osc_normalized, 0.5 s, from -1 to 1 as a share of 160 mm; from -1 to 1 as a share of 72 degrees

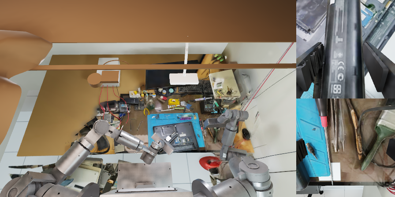R 409 -534 90, -1 -2 -100, 1 -100 2, 96. L 305 -172 99, 24 -36 -90, -73 -67 8, 46. Camera 69 5 1269, 46 -3 -89, -3 -100 2

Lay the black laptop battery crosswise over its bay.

[0.000, 0.000, 0.000, 0.000, 0.000, 0.000, -1.00, -0.176, -0.537, -0.120, -0.122, -0.088, -0.352, 0.28]
